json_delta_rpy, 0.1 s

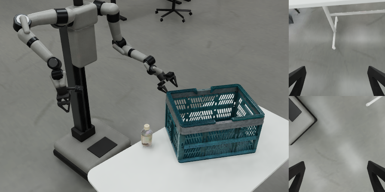R 376 -414 194, 11 11 -99, 76 -64 1, 89. L 589 269 59, 73 11 -67, -3 -98 -19, 89. Base. Camera 1651 -1221 1250, -55 62 -56, 75 66 0

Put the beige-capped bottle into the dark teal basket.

{"base": {"forward": 4.9, "left": 0.3, "turn_left": 0.2}}
